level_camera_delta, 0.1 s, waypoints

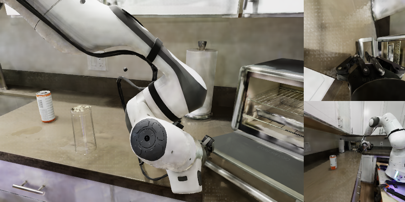R 160 399 519, 48 61 64, 57 -76 30, 27. Camera 426, 0 37 93, 100 0 0

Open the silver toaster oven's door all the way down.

R480480480500499500505
